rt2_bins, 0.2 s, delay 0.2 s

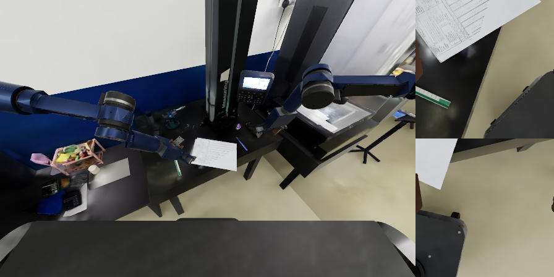R 481 -278 286, 25 5 -97, 21 -98 0, 75. L 380 82 275, 42 -41 -81, -70 -72 0, 75. Base. Camera 22 -2 776, 66 0 -75, 0 -100 0

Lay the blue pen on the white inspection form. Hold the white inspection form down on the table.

0 128 128 128 128 128 128 1 128 128 128 128 128 128 0 135 124 131
